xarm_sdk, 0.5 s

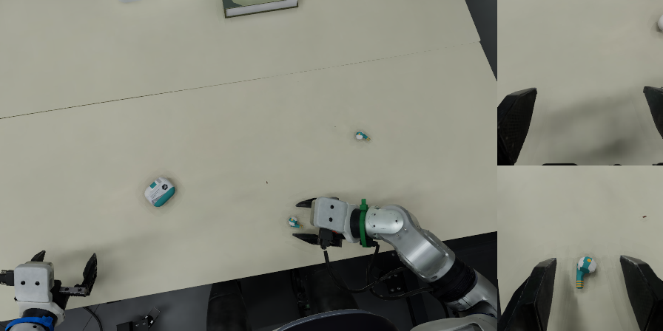R 208 -56 35, 28 75 -60, 93 -36 -1, 47. L 228 355 68, 80 -18 -58, -27 -96 -7, 81. Camera 132 39 763, 26 -3 -96, -21 -98 -2
right.set_servo_cartesian([207.8, -55.7, 35.2, -178.9, -52.9, 68.3])
right.set_gripper_position(491)
left.set_servo_cartesian([228.3, 355.1, 68.0, -172.8, -54.2, -21.3])
left.set_gripper_position(850)

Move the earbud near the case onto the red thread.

right.set_servo_cartesian([208.2, -52.0, 9.9, -179.2, -52.8, 68.8])
right.set_gripper_position(478)
